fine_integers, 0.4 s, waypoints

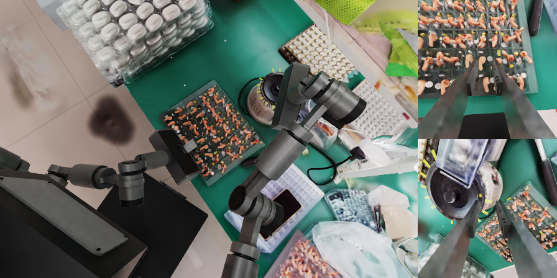R 673 -228 178, 21 9 -97, -92 -31 -23, 21. L 443 -88 80, 49 -26 -83, -40 -92 5, 19. Base. Camera 334 -196 903, 18 12 -98, 54 -84 0
67273,-22754,17801,-23869,17135,-1810,2136,44292,-8845,7969,28054,-5598,8326,1852,0,0,0

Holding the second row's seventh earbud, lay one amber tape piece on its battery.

67295,-22725,17863,-23842,17122,-1831,2140,44286,-8865,7989,28127,-5452,8262,1800,550,-445,101
